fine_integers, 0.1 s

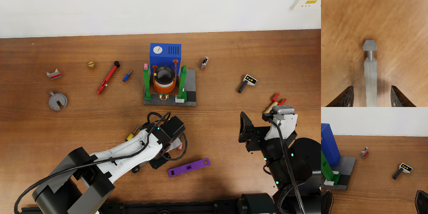R 247 -241 264, 93 2 -36, 2 -100 0, 79. L 186 45 18, -3 5 -100, -84 -55 0, 41. Camera 70 30 787, 37 -2 -93, -3 -100 1
24678,-24124,26429,-25852,-281,-17637,7910,18643,4476,1754,-27402,14772,687,4053

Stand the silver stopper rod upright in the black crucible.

24679,-24123,26435,-25849,-281,-17641,7840,18680,4586,1758,-27484,14806,656,0
